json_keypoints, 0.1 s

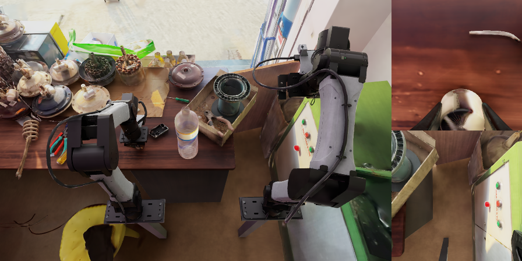R 275 -292 304, 48 -2 -88, -1 -100 2, 98. L 257 251 14, -1 1 -100, 0 -100 -1, 32. Camera -180 6 852, 51 1 -86, -2 -100 -2
{"right": {"points": [217.3, -289.1, 409.4, 275.7, -232.7, 303.0, 274.0, -350.9, 305.2]}, "left": {"points": [258.9, 249.9, 134.3, 257.2, 225.2, 14.0, 257.1, 277.0, 14.6]}}

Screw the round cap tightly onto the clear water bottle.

{"right": {"points": [217.3, -289.1, 409.4, 275.7, -232.7, 303.1, 274.0, -350.9, 305.2]}, "left": {"points": [259.8, 250.1, 136.8, 258.5, 240.2, 16.8, 258.5, 260.2, 16.8]}}
